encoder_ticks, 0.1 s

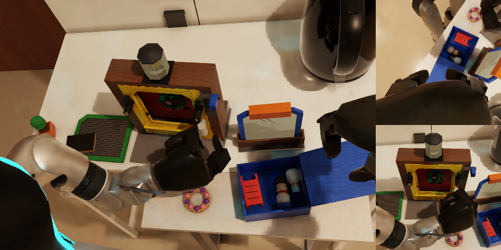R joints -53 -102 69 12 14 -40 13, 252 -266 188, -25 25 -94, 74 67 -2, 30, tips -30 64 127, -27 101 122, -56 44 54. L joints -68 19 -132 10 83 70 -2, 314 -35 90, 95 -1 -31, -1 -100 0, 34, tips 7 65 131, 5 107 135, 43 41 59. Camera 22 -196 708, 44 27 -86, 21 -96 -20
1445,887,2831,2187,2203,1592,2193,30,-30,64,127,-27,101,122,-56,44,54,1277,2264,551,2164,2990,2840,2029,34,7,65,131,5,107,135,43,41,59

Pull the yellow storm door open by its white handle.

1445,887,2831,2187,2203,1592,2193,28,-30,64,127,-27,100,122,-56,44,54,1285,2261,571,2191,2956,2821,2062,31,7,64,131,5,108,135,43,41,59
